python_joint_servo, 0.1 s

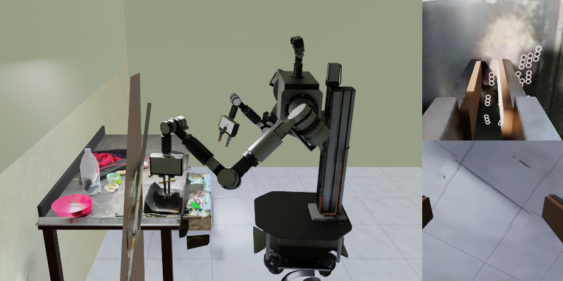R joints 114 -62 -92 -115 33 118 -26, 466 -462 -77, 28 1 -96, 64 -75 18, 74. L joints -137 -76 119 -86 -35 119 58, 678 469 34, 3 0 -100, -100 -1 -3, 10. Torso joints 378. Base. Camera 360 2108 873, 7 -94 -34, -100 -7 0
right.servo_j([1.997, -1.080, -1.604, -2.002, 0.578, 2.064, -0.458])
right.gripper.move(0.074)
left.servo_j([-2.387, -1.318, 2.083, -1.508, -0.610, 2.084, 1.006])
left.gripper.move(0.010)
torso.move(0.378)
base.move(0.000, 0.000, 0.000)

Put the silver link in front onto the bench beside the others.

left.servo_j([-2.387, -1.317, 2.084, -1.501, -0.614, 2.085, 1.015])
